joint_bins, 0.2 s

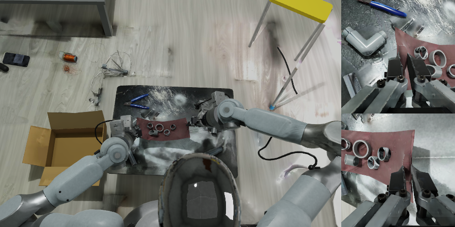R joints 32 45 -82 103 148 -24 33, 471 -40 107, 19 44 -88, 12 -90 -43, 9. L joints 41 -31 12 -126 -104 21 -57, 460 185 112, 61 -16 -77, 3 -98 22, 9. Camera -8 55 1282, 41 -1 -91, 1 -100 2

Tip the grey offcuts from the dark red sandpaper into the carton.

124 124 130 126 127 126 116 0 125 133 130 128 125 126 131 0
